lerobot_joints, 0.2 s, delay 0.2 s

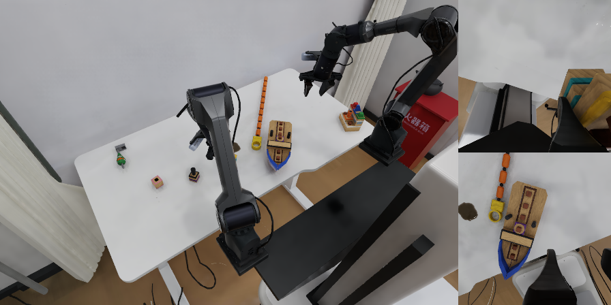R joints 20 82 -50 -1 53 49, 253 -218 276, 11 3 -99, -47 -88 -8, 51. L joints -15 128 -75 -21 58 -33, 290 140 118, -38 -22 -90, 50 -87 0, 31. Camera -257 508 932, 53 -37 -77, -57 -82 0
{"right_j1.pos": 20.1, "right_j2.pos": 82.2, "right_j3.pos": -50.0, "right_j4.pos": -1.3, "right_j5.pos": 53.4, "right_j6.pos": 48.8, "right_grip.pos": 41, "left_j1.pos": -15.1, "left_j2.pos": 128.1, "left_j3.pos": -75.1, "left_j4.pos": -21.4, "left_j5.pos": 58.2, "left_j6.pos": -33.2, "left_grip.pos": 25}

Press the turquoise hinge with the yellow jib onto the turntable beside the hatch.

{"right_j1.pos": 20.1, "right_j2.pos": 82.2, "right_j3.pos": -50.0, "right_j4.pos": -1.3, "right_j5.pos": 53.4, "right_j6.pos": 48.8, "right_grip.pos": 41, "left_j1.pos": -22.3, "left_j2.pos": 126.2, "left_j3.pos": -74.5, "left_j4.pos": -26.2, "left_j5.pos": 55.1, "left_j6.pos": -41.9, "left_grip.pos": 0}
